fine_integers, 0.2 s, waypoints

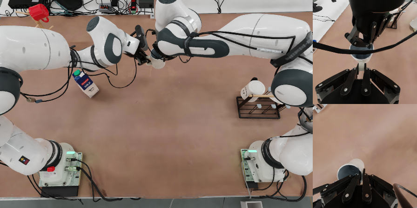R 460 -21 226, 0 0 -100, -56 -83 0, 7. L 467 65 212, 12 -53 -84, -97 -23 0, 19. Camera -102 18 1036, 36 0 -93, -1 -100 -1
45998,-2107,22647,30020,-9238,74,696,46667,6489,21196,21223,-16867,6318,1884

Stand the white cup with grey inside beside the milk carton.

45829,-2065,22573,30016,-9178,-18,2,46712,6771,21096,21261,-16855,6288,1
